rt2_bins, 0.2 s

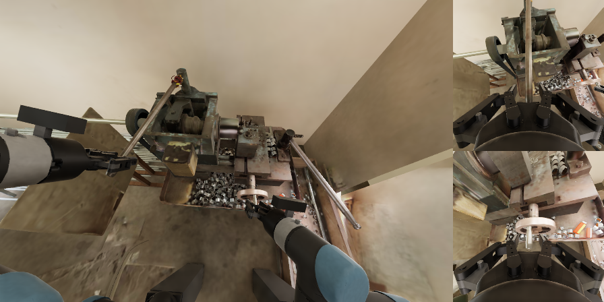R 384 -60 280, 53 32 -78, 1 -93 -38, 48. L 434 326 478, 49 -9 -87, -18 -98 0, 52. Camera 280 41 800, 52 3 -85, 7 -100 1

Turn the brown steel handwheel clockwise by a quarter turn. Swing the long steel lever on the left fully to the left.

0 128 128 128 128 128 128 111 128 128 128 128 128 128 99
